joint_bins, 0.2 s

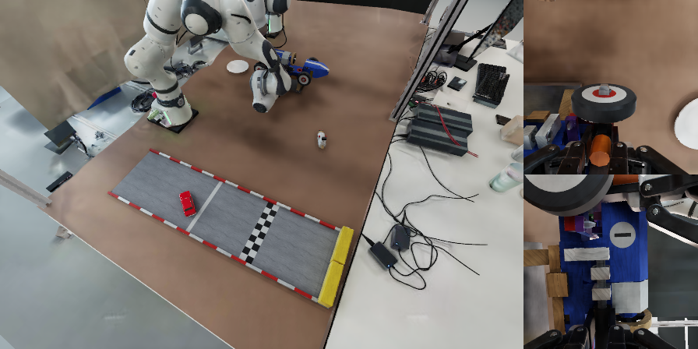R joints 7 39 22 -127 106 108 101, 377 -36 128, -9 100 -1, 1 1 100, 18. L joints -42 39 -35 -90 26 106 1, 238 -51 142, -3 25 -97, -100 -8 0, 23. Camera 846 -1128 869, -28 48 -83, 87 49 -2

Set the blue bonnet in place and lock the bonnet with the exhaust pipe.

128 128 128 126 129 128 126 0 128 128 128 129 128 128 128 1
